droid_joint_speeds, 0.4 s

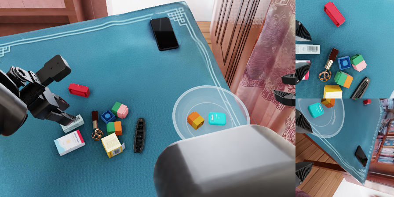R joints 25 -33 -41 -124 -18 40 61, 388 -406 129, 69 50 -51, 59 -81 0, 54. L joints -70 55 -70 -103 26 55 -57, 501 199 87, 11 -40 -91, -96 -27 1, 41. Camera 12 102 870, 51 -15 -85, -28 -96 0

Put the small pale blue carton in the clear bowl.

[0.00, 0.00, 0.00, 0.00, 0.00, 0.00, 0.00, 0.43, 0.03, 0.00, -0.01, 0.06, -0.02, -0.08, 0.00, 0.57]
